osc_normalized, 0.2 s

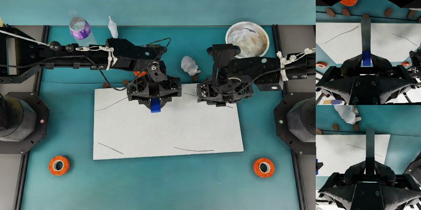R 62 -178 77, 0 -3 -100, 7 -100 3, 25. L 50 18 81, -22 -5 -97, 8 -100 4, 27. Camera -172 3 792, 29 1 -96, 0 -100 -1

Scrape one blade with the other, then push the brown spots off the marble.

[-0.118, -0.075, -0.005, 0.001, -0.061, -0.039, 1.00, -0.085, 0.126, 0.005, -0.002, -0.035, 0.020, 1.00]
